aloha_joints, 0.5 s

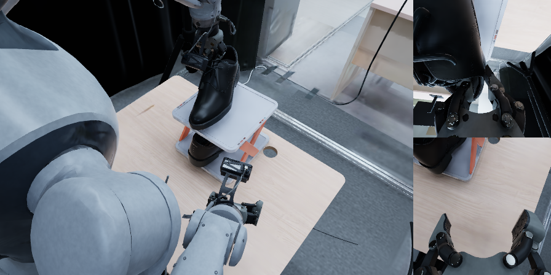R joints -125 -61 92 -135 -69 -2 43, 298 -217 133, 67 26 -70, 37 -93 0, 120. L joints -33 -85 50 -63 104 -36 44, 552 90 278, 16 -4 -99, -17 98 -7, 7. Camera -31 -405 836, 48 43 -77, 67 -74 0
[-0.574, -1.485, 0.879, -1.094, 1.813, -0.630, 0.775, 0.05, -2.173, -1.069, 1.604, -2.360, -1.212, -0.037, 0.754, 1.00]

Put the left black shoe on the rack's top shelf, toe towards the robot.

[-0.392, -1.708, 0.956, -0.641, 1.985, -0.336, 1.092, 0.00, -2.173, -1.069, 1.604, -2.360, -1.212, -0.037, 0.754, 1.00]
